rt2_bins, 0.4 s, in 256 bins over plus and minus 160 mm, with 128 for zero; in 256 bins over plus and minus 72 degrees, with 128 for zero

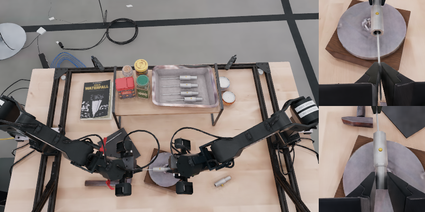R -115 -11 102, 3 63 -77, 100 -2 2, 12. L -115 101 99, 1 -70 -72, -100 -1 -1, 2. Camera -296 31 1046, 42 -1 -91, -3 -100 0

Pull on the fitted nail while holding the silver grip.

0 128 126 126 128 128 128 255 128 117 126 128 128 129 212
